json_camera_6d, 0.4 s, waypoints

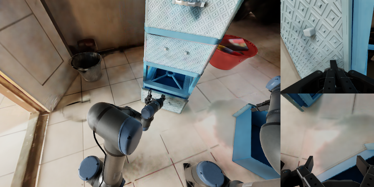R 757 98 762, -32 41 85, 85 -26 45, 87. L 200 46 966, 51 -24 82, 29 -85 -44, 0. Camera 973, 0 -62 -79
{"right": {"position": [0.757, 0.098, 0.762], "rotation": [-0.407, -0.874, 0.266, 0.855, -0.262, 0.448], "gripper": 0.087}, "left": {"position": [0.200, 0.046, 0.966], "rotation": [-0.806, -0.465, 0.366, 0.294, -0.851, -0.435], "gripper": 0.000}}

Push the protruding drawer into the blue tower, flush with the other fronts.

{"right": {"position": [0.880, 0.096, 0.767], "rotation": [-0.638, -0.701, 0.319, 0.745, -0.455, 0.488], "gripper": 0.087}, "left": {"position": [0.203, 0.041, 0.972], "rotation": [-0.806, -0.465, 0.366, 0.294, -0.851, -0.434], "gripper": 0.000}}
